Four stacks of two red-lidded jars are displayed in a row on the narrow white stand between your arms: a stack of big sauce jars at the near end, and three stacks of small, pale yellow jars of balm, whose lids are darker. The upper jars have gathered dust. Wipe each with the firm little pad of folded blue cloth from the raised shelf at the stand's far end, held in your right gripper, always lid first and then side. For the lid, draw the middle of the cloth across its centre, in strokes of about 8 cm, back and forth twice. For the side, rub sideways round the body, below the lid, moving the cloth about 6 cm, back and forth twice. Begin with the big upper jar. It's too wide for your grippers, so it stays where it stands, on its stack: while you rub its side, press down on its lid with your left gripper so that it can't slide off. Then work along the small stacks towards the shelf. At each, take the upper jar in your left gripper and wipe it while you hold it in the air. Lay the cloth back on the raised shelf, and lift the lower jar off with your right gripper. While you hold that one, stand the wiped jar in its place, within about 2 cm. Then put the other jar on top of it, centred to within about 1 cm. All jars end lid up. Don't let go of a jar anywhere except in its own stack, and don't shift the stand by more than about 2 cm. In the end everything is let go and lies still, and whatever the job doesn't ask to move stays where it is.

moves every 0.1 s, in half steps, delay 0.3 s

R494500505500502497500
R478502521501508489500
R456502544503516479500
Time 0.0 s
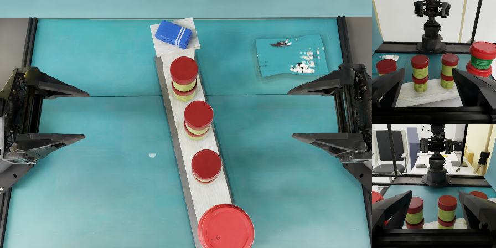C573 R543621289400497499499494600065 L458624290600501499499499400065

R434498568503524469500
R418502586501528460500
R410510601497528453500
R407522611495524450500
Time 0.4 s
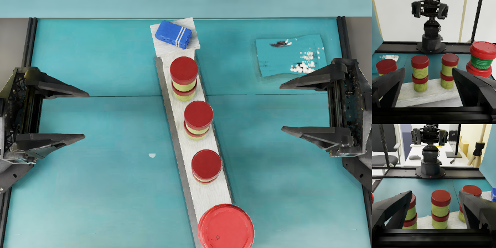C573 R535624297401513509508492599065 L458624290600501499499499400065

R410530617489518449500
R414536618480514454500
R423536614474508459500
R432536606475502466500
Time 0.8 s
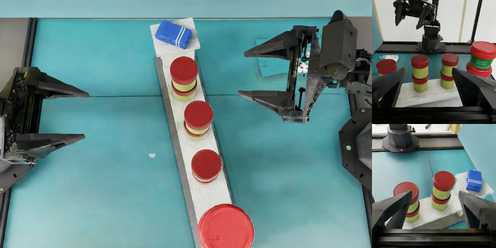C573 R519632317414546522519488598065 L458624290600501499499499400065

R443528594475498476500
R453520581479496484500
R466508562482496491500
R478494539489496499500
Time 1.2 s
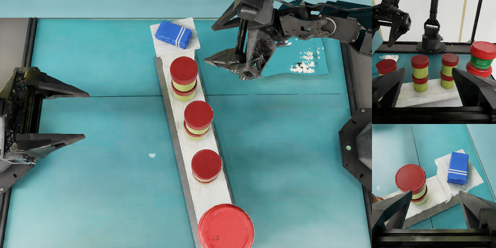C573 R509642334427567516518497598065 L458624290600502499499499400065

R486480517495498504500
R490470503499498506500
R492468499501500507500
R493466498502500509500
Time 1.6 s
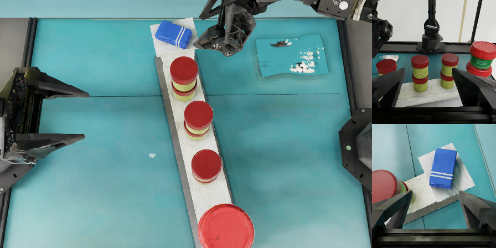C573 R506647343432573508517505598065 L458624290600502499499499400065

R492466499502500509500
R493468498504500507500
R494468499504500507500
R494468499502500506500
